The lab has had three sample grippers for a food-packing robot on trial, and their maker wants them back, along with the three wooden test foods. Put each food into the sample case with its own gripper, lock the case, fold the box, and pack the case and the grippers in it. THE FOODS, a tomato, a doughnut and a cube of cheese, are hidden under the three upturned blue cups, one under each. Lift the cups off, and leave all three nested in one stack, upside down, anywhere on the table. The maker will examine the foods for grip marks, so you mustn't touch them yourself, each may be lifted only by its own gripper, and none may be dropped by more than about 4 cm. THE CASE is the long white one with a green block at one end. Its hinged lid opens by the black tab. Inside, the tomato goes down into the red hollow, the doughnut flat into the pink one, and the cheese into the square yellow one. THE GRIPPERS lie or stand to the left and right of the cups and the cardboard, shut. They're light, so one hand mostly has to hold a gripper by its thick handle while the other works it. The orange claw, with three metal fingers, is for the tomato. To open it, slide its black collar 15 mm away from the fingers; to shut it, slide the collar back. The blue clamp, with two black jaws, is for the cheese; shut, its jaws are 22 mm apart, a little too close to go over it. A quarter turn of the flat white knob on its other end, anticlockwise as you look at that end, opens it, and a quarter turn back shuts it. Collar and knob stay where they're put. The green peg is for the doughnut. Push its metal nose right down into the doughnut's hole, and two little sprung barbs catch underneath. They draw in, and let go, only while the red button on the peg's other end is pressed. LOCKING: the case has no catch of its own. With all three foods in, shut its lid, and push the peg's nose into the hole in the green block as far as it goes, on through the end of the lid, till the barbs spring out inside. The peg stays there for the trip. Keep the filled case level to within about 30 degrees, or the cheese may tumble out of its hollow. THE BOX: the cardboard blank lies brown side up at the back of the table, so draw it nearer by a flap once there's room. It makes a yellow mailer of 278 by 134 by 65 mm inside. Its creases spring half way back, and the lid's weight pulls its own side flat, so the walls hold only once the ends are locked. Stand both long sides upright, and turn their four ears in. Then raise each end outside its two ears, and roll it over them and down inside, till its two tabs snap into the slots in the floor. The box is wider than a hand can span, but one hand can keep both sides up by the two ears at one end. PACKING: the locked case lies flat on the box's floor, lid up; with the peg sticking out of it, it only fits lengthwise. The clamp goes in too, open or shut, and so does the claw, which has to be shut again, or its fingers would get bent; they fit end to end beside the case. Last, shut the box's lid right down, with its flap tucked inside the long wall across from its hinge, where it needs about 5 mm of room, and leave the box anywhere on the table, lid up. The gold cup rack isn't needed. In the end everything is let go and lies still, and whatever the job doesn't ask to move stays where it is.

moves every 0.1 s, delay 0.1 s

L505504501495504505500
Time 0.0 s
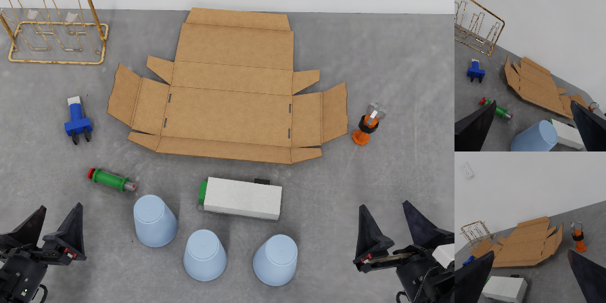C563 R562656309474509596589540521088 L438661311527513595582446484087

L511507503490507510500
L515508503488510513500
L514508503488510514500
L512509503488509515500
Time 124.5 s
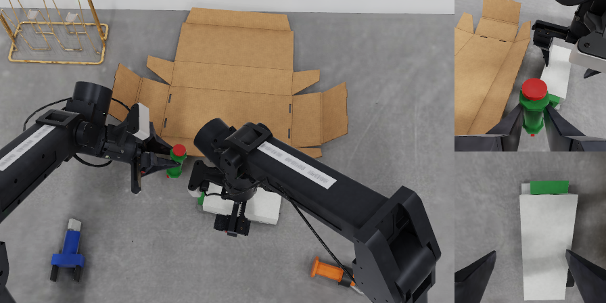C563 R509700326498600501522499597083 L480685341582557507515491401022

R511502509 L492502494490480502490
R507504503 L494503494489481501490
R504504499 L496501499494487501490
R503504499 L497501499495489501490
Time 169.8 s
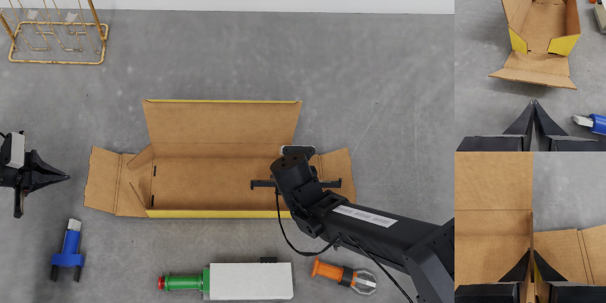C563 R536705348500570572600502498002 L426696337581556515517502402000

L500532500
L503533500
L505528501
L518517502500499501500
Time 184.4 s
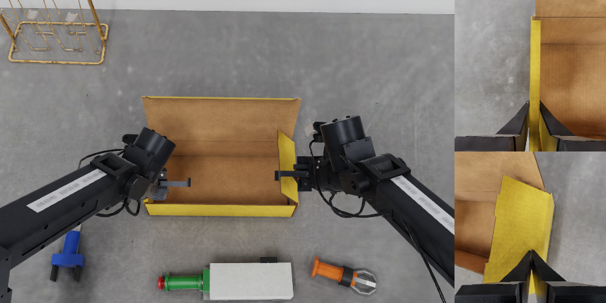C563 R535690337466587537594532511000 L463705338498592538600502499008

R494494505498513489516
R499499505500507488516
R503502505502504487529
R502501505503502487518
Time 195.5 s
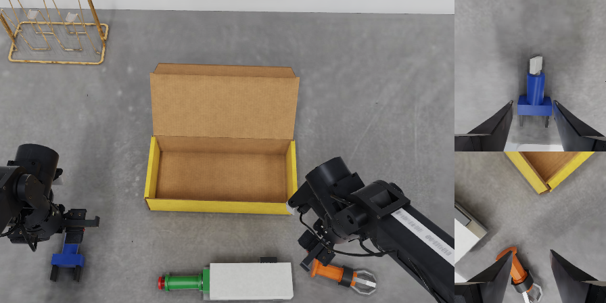C563 R547694308496599513567493574045 L426699308498600502600502499046

R504502484495486499500 L501500494
R503502485495488499500 L501500495
R503503485495487499500 L500500497
R503503484495487499500
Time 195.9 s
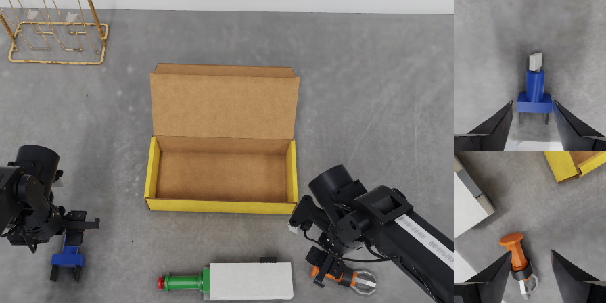C563 R550695303498600508552495585046 L426699307498600501600502499046

R501502488496491500500
R501501490496493500500
R501501490496493500500
R501501488496492500500
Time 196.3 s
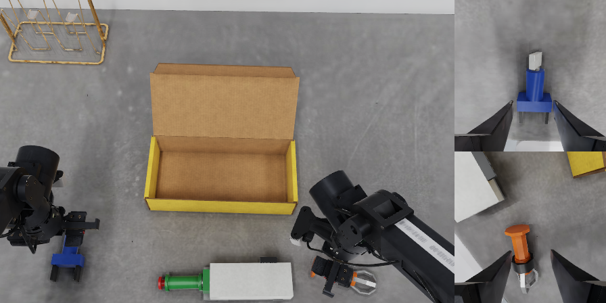C563 R551696300500600504542496590046 L426699306498600500600502499046

R501501488496492500500
R502501488496492500500
R501501490497493500500
R500501493497496501500
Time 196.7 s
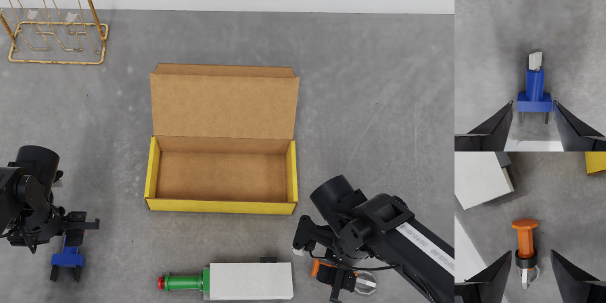C563 R552696298501600502535498594046 L426699306498600500600502499046

R499500495
R499500496
R498500496
R498500496
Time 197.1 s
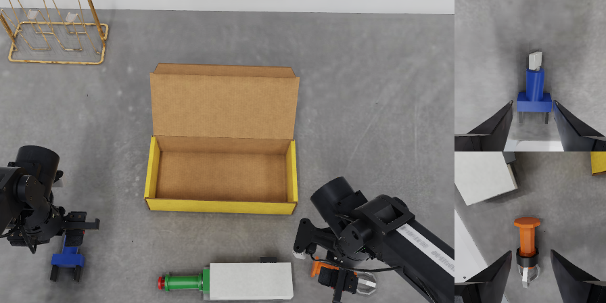C563 R552697297501600501532499595046 L426699306498600500600502499046

R499500497
R499500498
hold
hold
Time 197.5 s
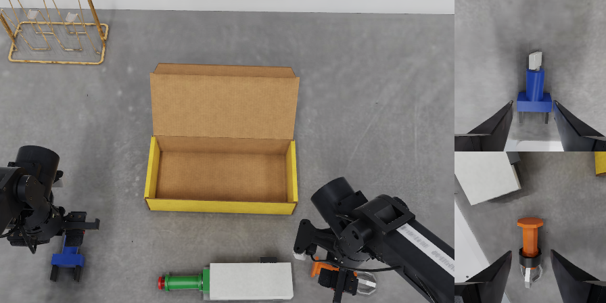C563 R552697296500600500532500595046 L426699306498600500600502499046

hold
R500513500 L501513500
R500526499 L502526500501501500500
R500533501 L502533503
R498532503 L502532506
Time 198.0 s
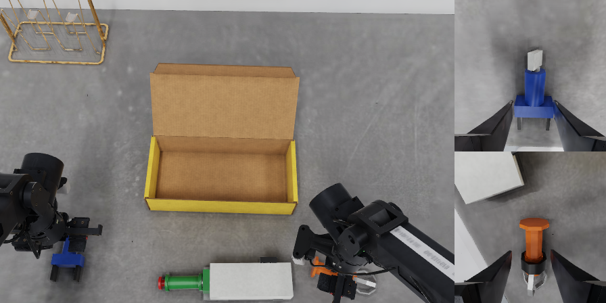C563 R552703294501600498532502595046 L426705305498600499600502498046

R498520504503500501460 L502519506502500500460
R498508504503500500460 L501507505502500500460
R498501504502500500467 L500501504502500500466
R500500502501500500479 L500501503501500500474
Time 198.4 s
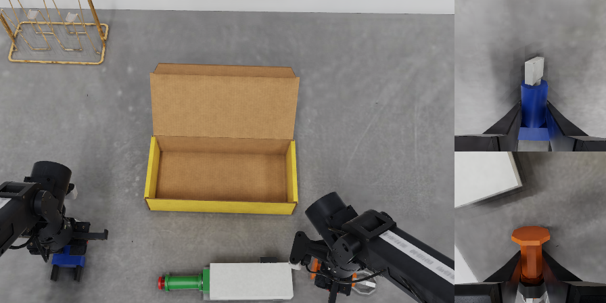C563 R552709295501600499531501595022 L427712306498600500600502498026

R500500502501501500479 L500500503501500500474
R500500502501501500479 L500500503501500500474
R500478502 L500478503
R500456502 L500455503
R495446508501499499490 L503449505501506501490
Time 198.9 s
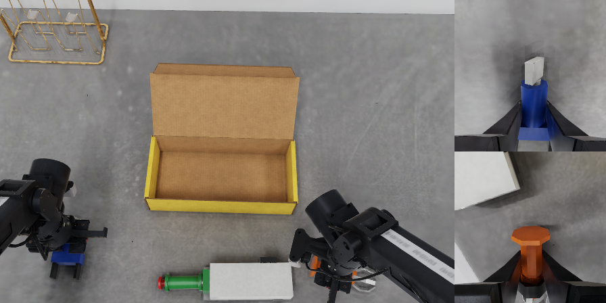C563 R551705296500600501531499595022 L427707307498600502600502498026

R492450511501498498490 L505460504500513502490
R486465518502497498490 L506478505499516503490
R484477522503496498490 L504488507501516504490
R483484524503496497490 L504495507501515504490
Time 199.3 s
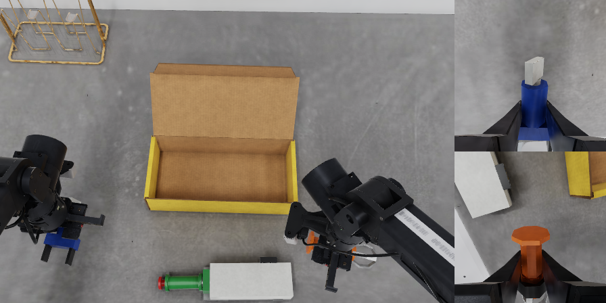C563 R546688303499600505528495596022 L429695310498600505599503484026

R482486527504496497490 L504496509502514503490
R480487528504496498490 L504496511502514503490
R480489528504496498490 L504496512502515503490
R480491529505496498490 L504495512503515503490
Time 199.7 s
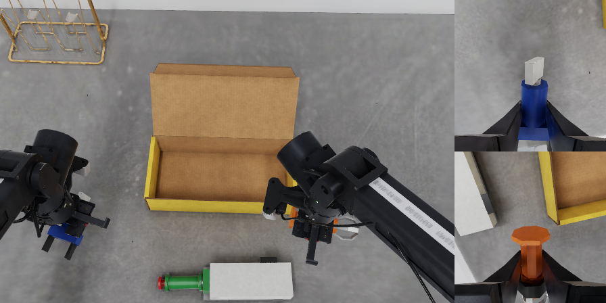C563 R539683312500600509525491597022 L431694313496600506595506469026

R480494530505495498490 L504495512503515503490
R480495530505495498490 L504496512503514503490
R478498531505495498490 L505496513503515503490
R478500532506495498490 L505496513503515503490
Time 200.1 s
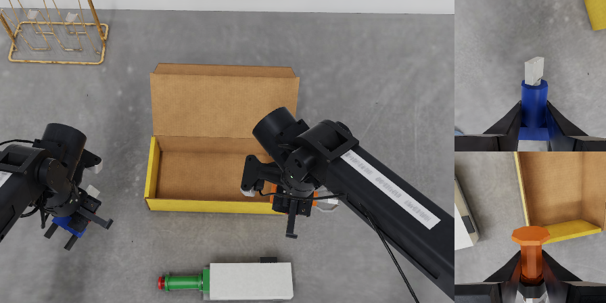C563 R530680325501599516519485597022 L434693318495599511587510451026

R478502532506495498490 L505496513503515503490
R478504532506495498490 L505496512503514504490
R478507532506495498490 L505495512503515504490
R478509531505495499490 L505495512503515503490
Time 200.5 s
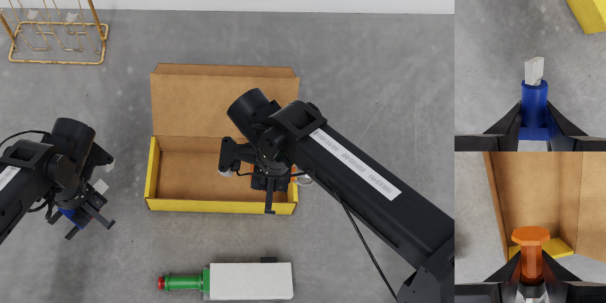C563 R521681336501597522513478597022 L436693322494599515576514437026

R478511531505496499490 L504496513502515503490
R478512532506496499490 L505496513502515503490
R479513531506495498490 L505496513503514503490
R487508520504497498490 L507495514504517503490
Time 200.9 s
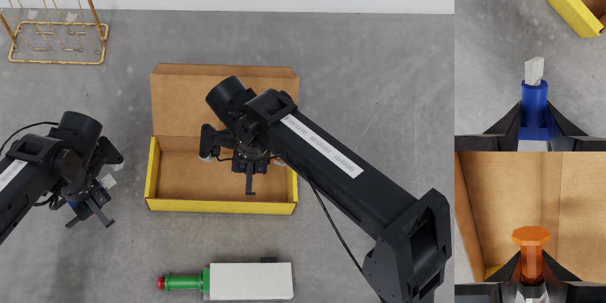C563 R513685346501596527508473596022 L438692325494598517565517426026

R495503509 L508495517504520504490
R500500502 L509494518504522504490
L509495518504522504490
L509495518504522504490
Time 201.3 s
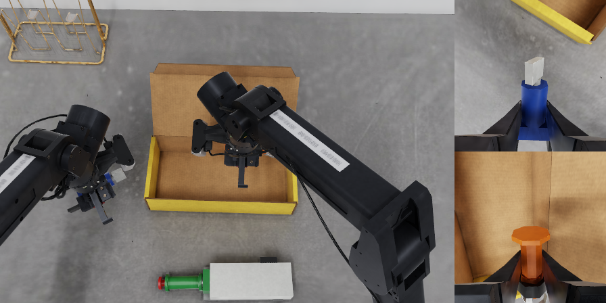C563 R510687351500595530506470595022 L441691331495597523543523413026

R501502500 L509495518504522504490
L506495512503514503490
L505496511503513502490
L505496511502513502490
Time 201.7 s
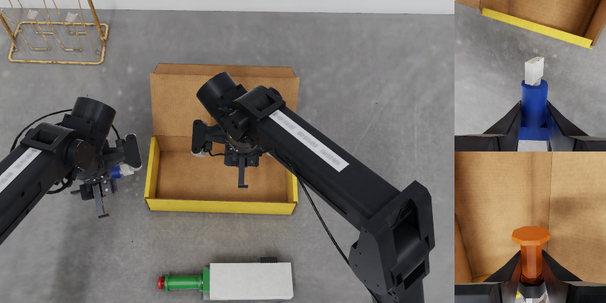C563 R510687351501595531505469595022 L444690336497596528522528407026

L506496512502513502490
L505496508502509501490
L505497506501508501490
L506497507501508501490
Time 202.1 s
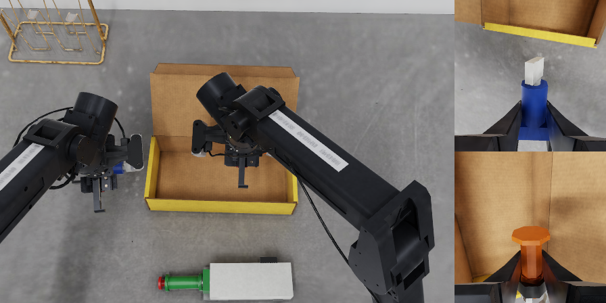C563 R510687351501595531505469595022 L445690339498595530509530405026

L506497508502509501490
L506497508502510500490
L506497507502509500490
L504497505501506500490
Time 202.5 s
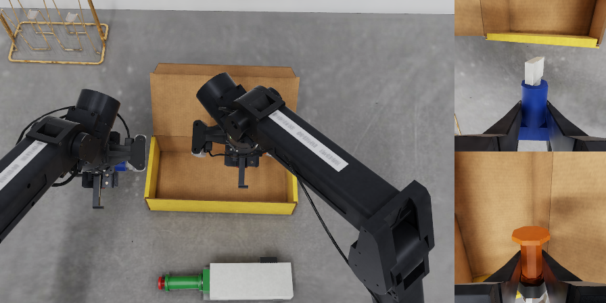C563 R510687351501595531505469595022 L446690342500595532499532405026

L502497503
L502497502
L502498501
L502498501
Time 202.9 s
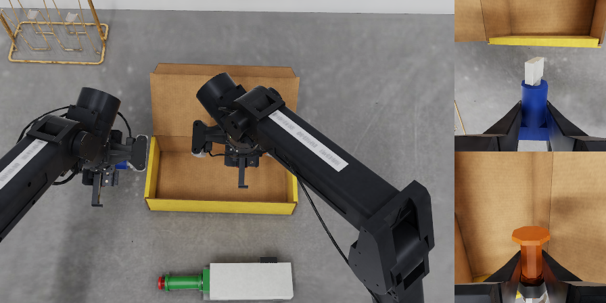C563 R510687351501595530505469595022 L447689343501595532496532406026

hold
hold
hold
hold
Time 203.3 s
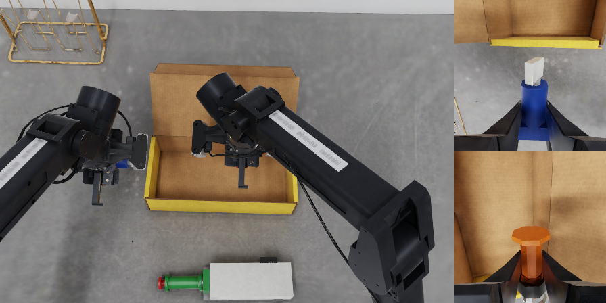C563 R510687351501595530505469595022 L447689343501595532495532406026

R501512503502501500490
R503525506505502499490
R502528509505502499490
R499521512505501501490
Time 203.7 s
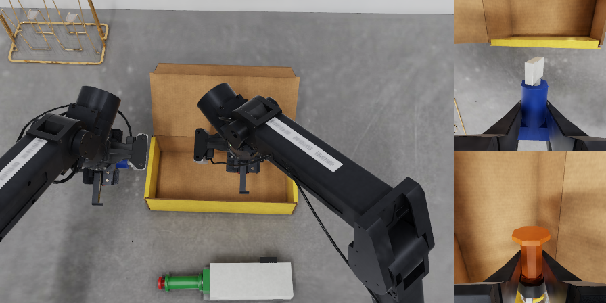C563 R512694351504595532505468595022 L447689343501595532495532405026

R498514510504501502490
R499513507
R499511506
R499511506
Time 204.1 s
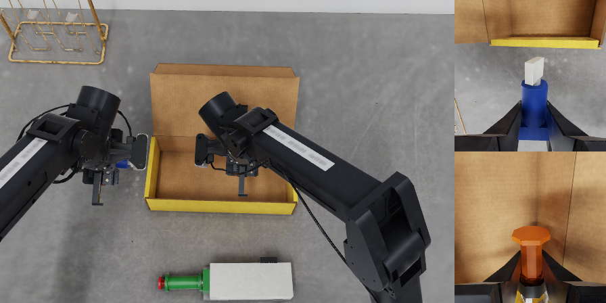C563 R511700353504594534506465594022 L447689343501595532495532405026

R500509505
R499505504
R499504503
R499505503
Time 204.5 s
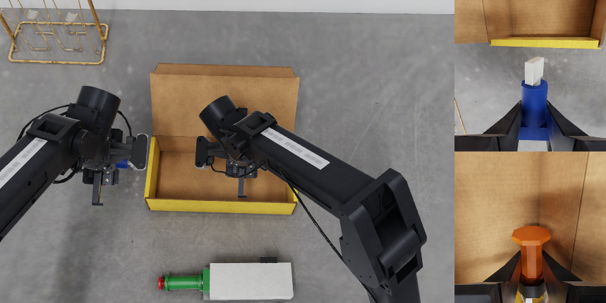C563 R511704354504594535506465593022 L447689343501595532495532405026

R500507503
R500508502
R499505502
R499502503
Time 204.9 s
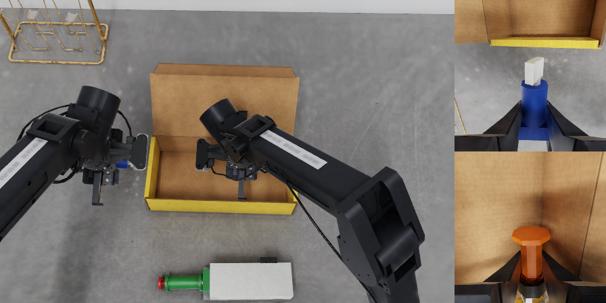C563 R512706354504594535506465593022 L447689343501595532495532405026

R499500503
R499499502
R499499502
R499499502
R499499502
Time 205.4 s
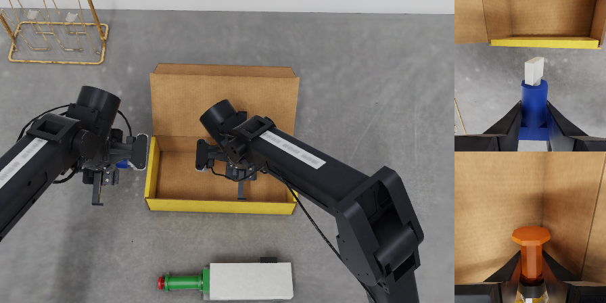C563 R511707354504594535506465593022 L447689343501595532495532405026

hold
hold
R500499501500500500514
R500499500500500500510
R500500500500500500509
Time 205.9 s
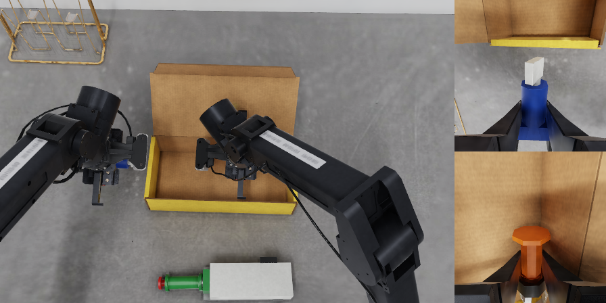C563 R511707355503593536507464593027 L447689343501595532495532405026

hold
hold
hold
R500487494
R500473488
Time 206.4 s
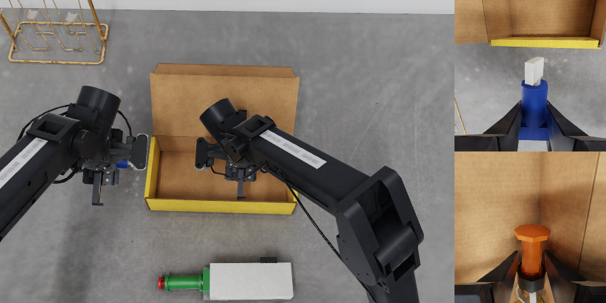C563 R511706355503593535507464593031 L447689343501595532495532405026

R499464485
R498464480499500500506
R500470474497500500506
R500474472496500500500
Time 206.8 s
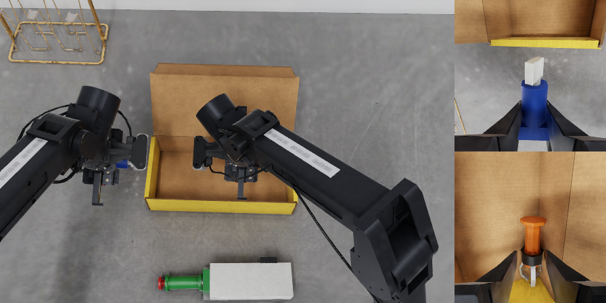C563 R511695349503594535505465593035 L447689343501595532495532405026

R500482468495500501513
R499490462493500501512
R499494459492500501507
R498496459492500501514 L512496502499500500490
